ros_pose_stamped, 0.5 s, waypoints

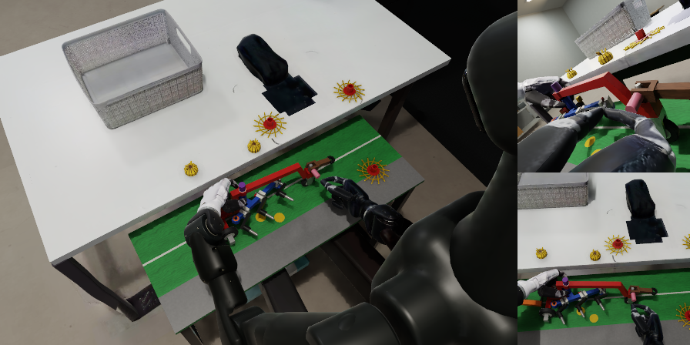R 399 -64 -12, 79 61 2, 53 -67 -52, 0, tips 0 96 164, -1 122 179, -14 93 121, -32 100 124, -51 106 119. L 463 137 -30, -10 -71 -70, 99 -15 1, 19, tips -3 103 162, -4 147 168, 12 111 112, 28 109 113, 48 110 110. Camera -14 345 882, 48 -26 -84, -47 -88 0
right_pose: {position: {x: 0.3990, y: -0.0644, z: -0.0116}, orientation: {x: -0.699, y: -0.038, z: -0.587, w: 0.407}}
right_gripper: {position: 0.0000}
right_thumb: {thumb_x: 0.0001, thumb_y: 0.0964, thumb_z: 0.1635}
right_index: {index_x: -0.0008, index_y: 0.1215, index_z: 0.1790}
right_middle: {middle_x: -0.0137, middle_y: 0.0929, middle_z: 0.1210}
right_ring: {ring_x: -0.0322, ring_y: 0.1000, ring_z: 0.1240}
right_little: {little_x: -0.0512, little_y: 0.1061, little_z: 0.1190}
left_pose: {position: {x: 0.4629, y: 0.1372, z: -0.0298}, orientation: {x: 0.701, y: 0.600, z: -0.290, w: 0.254}}
left_gripper: {position: 0.0191}
left_thumb: {thumb_x: -0.0035, thumb_y: 0.1026, thumb_z: 0.1618}
left_index: {index_x: -0.0043, index_y: 0.1466, index_z: 0.1677}
left_middle: {middle_x: 0.0121, middle_y: 0.1107, middle_z: 0.1119}
left_ring: {ring_x: 0.0277, ring_y: 0.1089, ring_z: 0.1132}
left_little: {little_x: 0.0482, little_y: 0.1100, little_z: 0.1104}

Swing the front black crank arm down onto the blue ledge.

right_pose: {position: {x: 0.4178, y: -0.0291, z: -0.0316}, orientation: {x: -0.654, y: 0.184, z: -0.468, w: 0.566}}
left_pose: {position: {x: 0.4627, y: 0.1364, z: -0.0297}, orientation: {x: 0.698, y: 0.603, z: -0.290, w: 0.255}}
left_gripper: {position: 0.0000}
left_thumb: {thumb_x: -0.0036, thumb_y: 0.1014, thumb_z: 0.1622}
left_index: {index_x: -0.0042, index_y: 0.1460, index_z: 0.1675}
left_middle: {middle_x: 0.0121, middle_y: 0.1107, middle_z: 0.1118}
left_ring: {ring_x: 0.0277, ring_y: 0.1089, ring_z: 0.1133}
